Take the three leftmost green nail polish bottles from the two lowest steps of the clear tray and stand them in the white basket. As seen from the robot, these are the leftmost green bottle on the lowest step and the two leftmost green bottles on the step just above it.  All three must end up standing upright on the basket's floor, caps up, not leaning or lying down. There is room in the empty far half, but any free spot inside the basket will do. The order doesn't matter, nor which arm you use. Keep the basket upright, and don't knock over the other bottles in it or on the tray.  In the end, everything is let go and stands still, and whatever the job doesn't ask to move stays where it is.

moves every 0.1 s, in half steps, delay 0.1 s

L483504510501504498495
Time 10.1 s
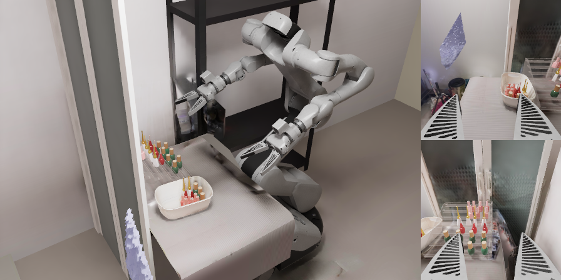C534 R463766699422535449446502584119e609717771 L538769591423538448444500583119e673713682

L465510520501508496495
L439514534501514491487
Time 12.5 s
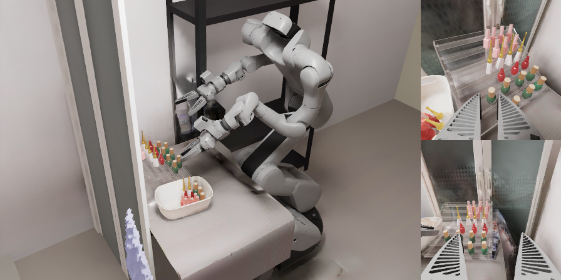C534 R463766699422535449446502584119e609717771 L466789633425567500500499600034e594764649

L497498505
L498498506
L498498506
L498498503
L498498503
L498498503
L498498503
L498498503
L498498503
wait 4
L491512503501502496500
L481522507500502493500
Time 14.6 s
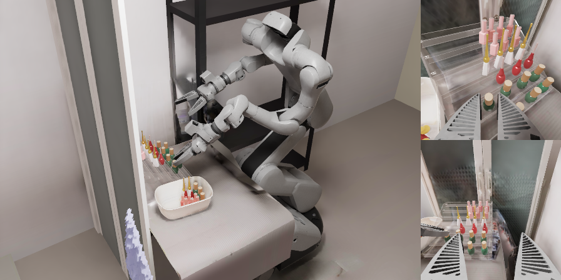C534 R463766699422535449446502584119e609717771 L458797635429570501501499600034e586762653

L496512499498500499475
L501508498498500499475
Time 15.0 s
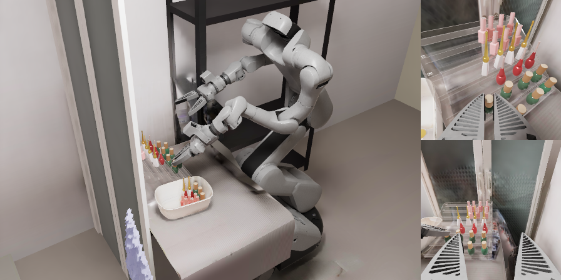C534 R463766699422535449446502584119e609717771 L457798635429570501501500600016e586762654

L504506498501500498493
L502504497501500498493
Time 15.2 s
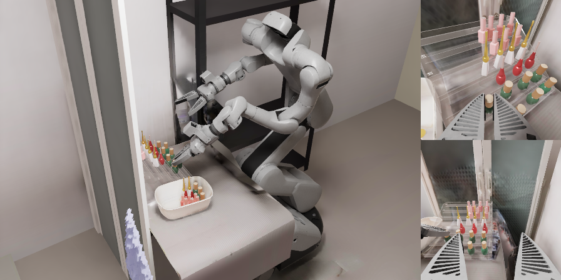C534 R463766699422535449446502584119e609717771 L457798635429570502501499600016e586762654

L503504495
L503504495
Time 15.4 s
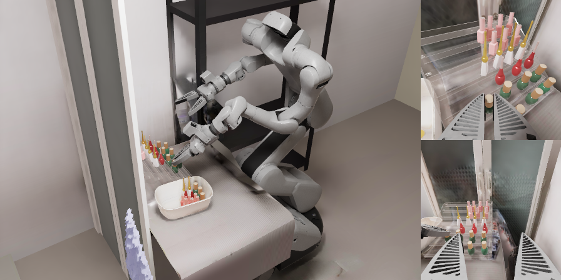C534 R463766699422535449446502584119e609717771 L457798635429570502502499600016e586762653

L504506493
L504506493
L504506493
L503504495
L503504495
L504504498
L504504498
L505504496
L503504495
L502504497
L504504498
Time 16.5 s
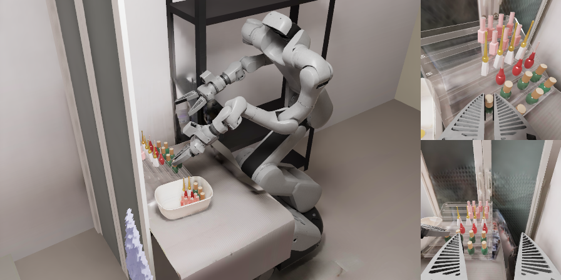C534 R463766699422535449446502584119e609717771 L457798635429570502501499600016e586762653

L504504498
L504504498
L502504497
L502482497499498502490
L502460497499498504490
L504428483499500512490
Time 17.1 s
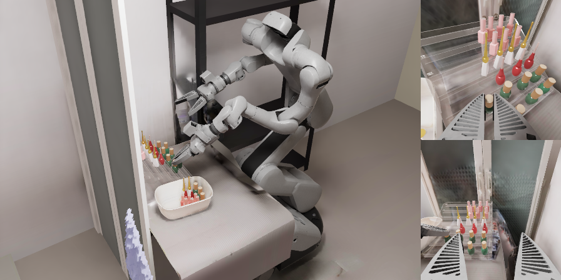C534 R463766699422535449446502584119e609717771 L457795635428569502501499600016e586762652

L505410467499500516490
L513424427498502518490
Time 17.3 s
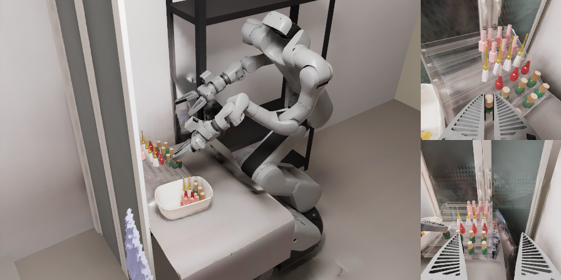C534 R463766699422535449446502584119e609717771 L457786634424565503502498600016e587762650

L521444391498502518490
L514462379497504515490
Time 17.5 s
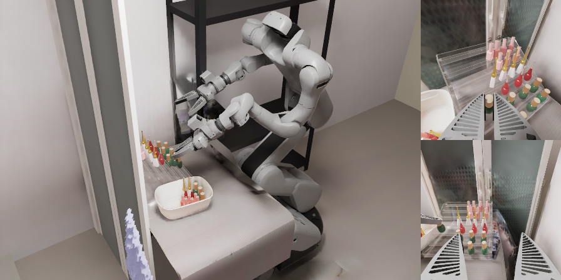C534 R463766699422535449446502584119e609717771 L460781622421561503502498600016e589763645

L506472381498506511490
L492488379498508503490e499486398
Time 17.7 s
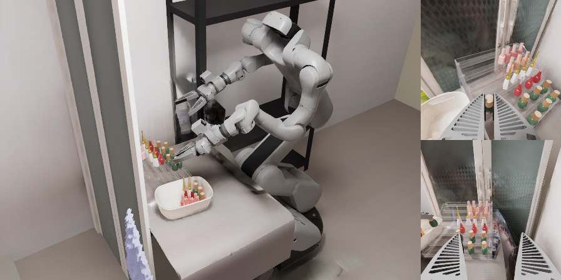C534 R463766699422535449446502584119e609717771 L461778610418558504504498600016e591763638

L483496378497508498490e490474382
L476506371494506494490
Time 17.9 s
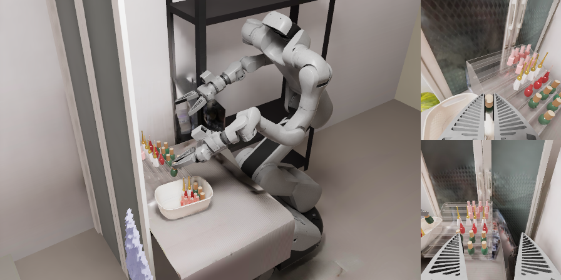C534 R463766699422535449446502584119e609717771 L459779599419558507507498600016e590761628

L472510373494504491490
L474514398496504488490e472444392
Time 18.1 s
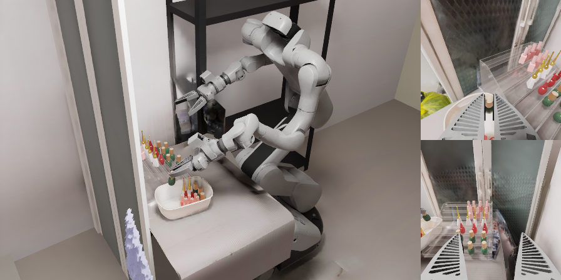C534 R463766699422535449446502584119e609717771 L457781587421561507508499600016e588757618

L478514418497504486490e477438395
L493518442496500485490
